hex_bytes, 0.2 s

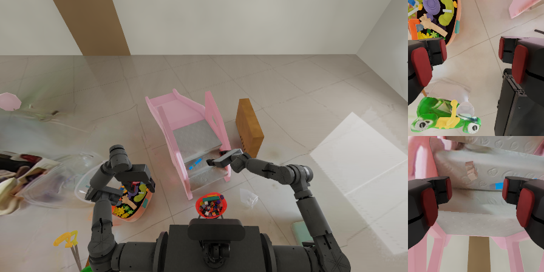R 74 1187 745, -34 80 50, -82 0 -57, 106. L -406 1102 458, -2 100 1, 100 2 -1, 106. Camera 1623, -1 77 63, 100 1 0

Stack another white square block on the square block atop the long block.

8E49105D975489C6E5000800800800800800800000
